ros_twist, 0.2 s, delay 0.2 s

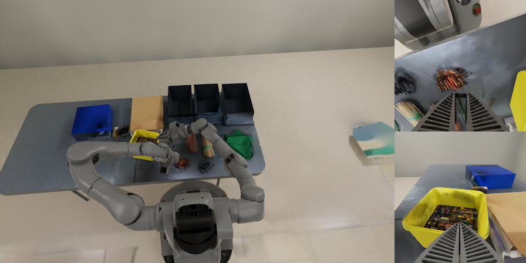R 592 211 124, 8 89 -45, 100 -9 1, 0. L 425 105 124, 35 -11 -93, 31 95 0, 18. Camera -184 -6 1325, 56 -3 -83, -7 -100 -1

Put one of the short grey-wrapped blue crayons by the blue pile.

right_twist: {linear: {x: 0.000, y: 0.000, z: 0.000}, angular: {x: 0.00, y: 0.00, z: 0.00}}
right_gripper: {position: 0.000}
left_twist: {linear: {x: -0.024, y: -0.127, z: -0.059}, angular: {x: -0.02, y: -0.04, z: -0.03}}
left_gripper: {position: 0.012}
